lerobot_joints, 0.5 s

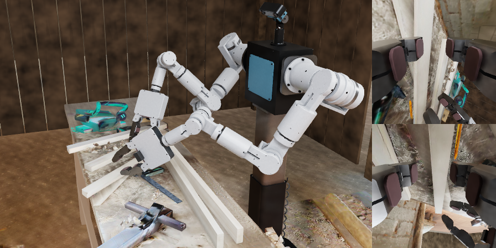R joints 146 -115 -73 -87 164 -114 -42, 607 -218 73, 38 27 -89, -57 82 1, 74. L joints -114 -104 125 -89 -13 62 -84, 738 -49 75, 54 -62 -57, 41 -40 82, 56. Camera 1034 1613 878, -32 -88 -34, -94 34 0
{"right_j1.pos": 145.6, "right_j2.pos": -115.2, "right_j3.pos": -73.4, "right_j4.pos": -86.7, "right_j5.pos": 164.0, "right_j6.pos": -114.5, "right_j7.pos": -41.9, "right_grip.pos": 73, "left_j1.pos": -114.4, "left_j2.pos": -104.0, "left_j3.pos": 125.3, "left_j4.pos": -89.4, "left_j5.pos": -12.8, "left_j6.pos": 61.9, "left_j7.pos": -84.5, "left_grip.pos": 54}

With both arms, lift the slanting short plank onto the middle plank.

{"right_j1.pos": 144.7, "right_j2.pos": -115.3, "right_j3.pos": -76.7, "right_j4.pos": -80.8, "right_j5.pos": 165.1, "right_j6.pos": -110.2, "right_j7.pos": -37.4, "right_grip.pos": 75, "left_j1.pos": -114.7, "left_j2.pos": -102.2, "left_j3.pos": 127.6, "left_j4.pos": -89.8, "left_j5.pos": -12.9, "left_j6.pos": 61.5, "left_j7.pos": -88.0, "left_grip.pos": 55}
